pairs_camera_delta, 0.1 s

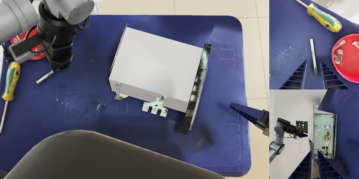R 239 39 805, -80 -47 37, 26 28 93, 17. L -224 -64 902, -33 49 81, -52 -81 28, 35. Camera 906, 0 -23 -97

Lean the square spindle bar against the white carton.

R: position x=+0 y=+0 z=+0 rotation rx=-0.1 ry=+0.0 rz=-0.1 grip=+1 | L: position x=+0 y=+2 z=+6 rotation rx=+0.4 ry=-3.4 rz=-1.2 grip=-1
